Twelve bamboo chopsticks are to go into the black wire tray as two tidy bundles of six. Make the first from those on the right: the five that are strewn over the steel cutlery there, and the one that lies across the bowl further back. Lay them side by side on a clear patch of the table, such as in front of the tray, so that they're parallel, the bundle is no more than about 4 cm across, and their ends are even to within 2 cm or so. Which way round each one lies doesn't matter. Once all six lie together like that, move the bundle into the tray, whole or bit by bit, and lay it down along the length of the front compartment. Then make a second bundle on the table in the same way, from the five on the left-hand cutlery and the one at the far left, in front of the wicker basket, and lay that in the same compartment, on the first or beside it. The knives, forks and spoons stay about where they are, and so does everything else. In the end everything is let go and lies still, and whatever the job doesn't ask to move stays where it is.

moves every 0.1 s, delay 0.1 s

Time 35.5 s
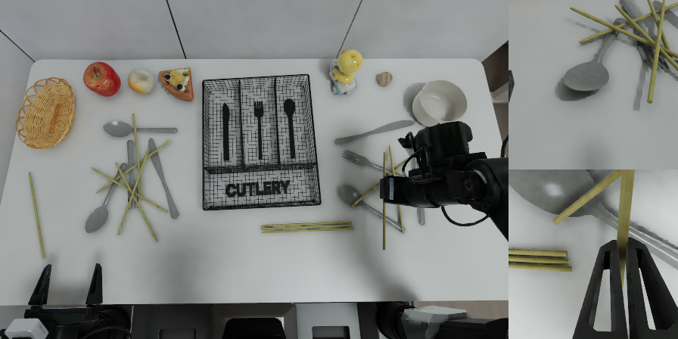C574 R569660281483598511599517501003 L416652247499511599600492502092

R483498490501481495498
R482498491502480496498
R482498491502481496498
R482499491502481495498
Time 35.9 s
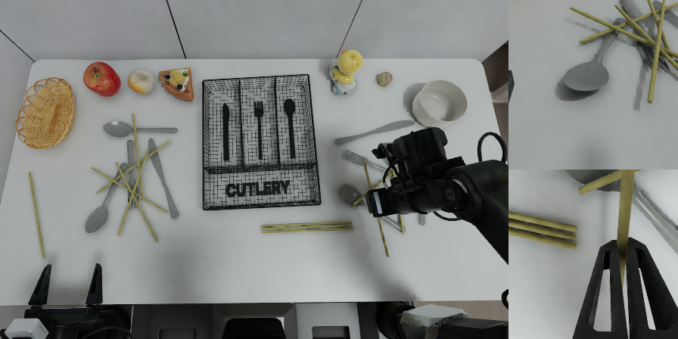C574 R563659277487599509596510525003 L416652247499511599600492502092

R482499491502481495498
R482500491502481496498
R482500491502481496498
R482500491502481495498
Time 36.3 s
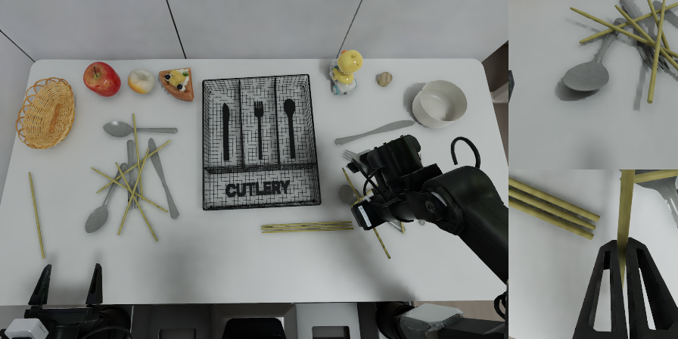C574 R557659274492599509587503549003 L416652247499511599600492502092

R481500491502480495498
R481501491502480496498
R481502492502481496498
R482503493503481496498
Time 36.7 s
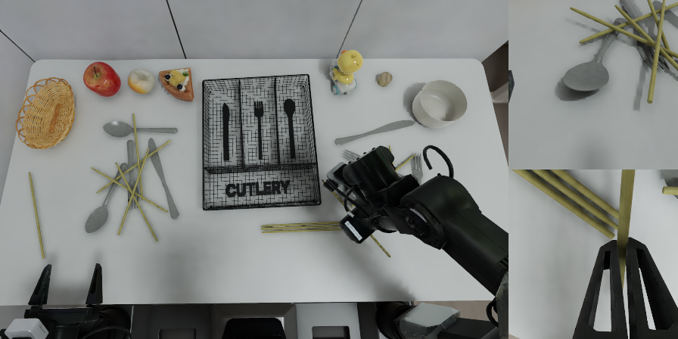C574 R551659271496599511572495569003 L416652247499511599600492502092

R481504493503480496498
R481504492502481496498
R482505492502481495498
R482506493502481496498
